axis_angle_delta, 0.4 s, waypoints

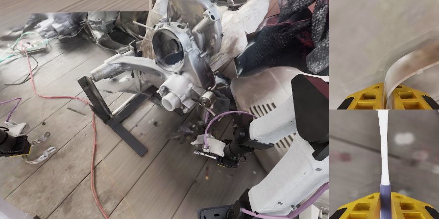R 199 -286 54, 2 8 -100, 91 -41 -1, 10. L 312 497 20, -5 -3 -100, 7 -100 2, 6. Camera 50 -2 726, 51 -11 -86, -12 -99 6

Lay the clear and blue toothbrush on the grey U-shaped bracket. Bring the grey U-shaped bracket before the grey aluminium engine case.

right position: -1.4 2.5 3.3; rotation: 0.03 -0.02 -1.00 9.3; gripper: 0.0
left position: -0.7 -5.4 6.0; rotation: 0.48 -0.56 0.67 3.4; gripper: 0.0
